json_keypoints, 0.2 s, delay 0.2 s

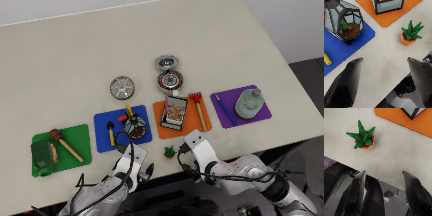R 239 -62 45, 54 30 -79, 42 -91 -6, 52. L 259 78 81, 58 -45 -68, -64 -77 -4, 59. Camera 68 60 712, 47 -10 -88, -20 -98 0
{"right": {"points": [174.4, -97.9, 139.1, 224.3, -29.3, 46.9, 254.3, -94.3, 42.7]}, "left": {"points": [189.1, 131.5, 162.4, 233.8, 47.7, 79.2, 284.0, 108.2, 82.4]}}

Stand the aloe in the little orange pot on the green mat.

{"right": {"points": [190.8, -135.8, 164.7, 247.5, -62.3, 80.5, 279.2, -127.2, 76.2]}, "left": {"points": [167.9, 92.7, 147.1, 225.5, 13.9, 69.0, 263.7, 72.7, 69.3]}}
